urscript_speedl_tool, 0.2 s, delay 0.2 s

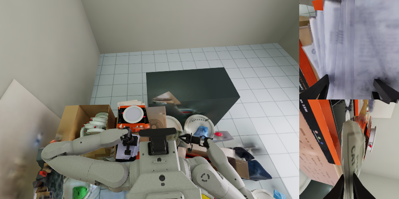R 232 1132 408, -91 29 30, -28 -96 7, 13. L -154 1117 350, 8 100 -2, -99 8 7, 58. Camera 1220, -1 82 57, 100 2 0

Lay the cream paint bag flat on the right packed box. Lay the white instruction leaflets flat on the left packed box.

speedl(in_tool([0.039, -0.013, 0.049, 0.05, 0.31, -0.14]), a=5) # right
rq_move(255) # right
speedl(in_tool([0.007, 0.025, 0.045, 0.00, -0.01, 0.01]), a=5) # left
rq_move(128) # left
